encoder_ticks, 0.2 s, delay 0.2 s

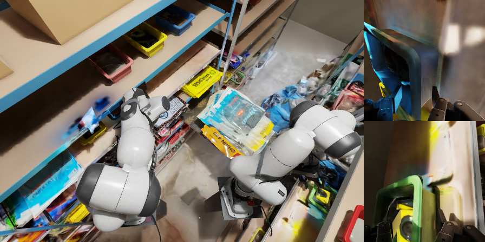R joints -44 24 -27 -141 -64 133 -141, -31 -745 75, -77 -18 -61, 45 53 -72, 60. L joints 36 -29 -56 -152 40 129 -8, 431 337 295, 25 76 -60, -47 -44 -76, 51. Camera -118 21 1198, 46 -2 -89, -6 -100 -1
1550,2318,1740,439,1319,3564,449,60,2459,1723,1415,324,2503,3512,1957,51

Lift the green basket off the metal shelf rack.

1545,2343,1734,453,1305,3576,473,60,2458,1723,1415,324,2503,3513,1957,50
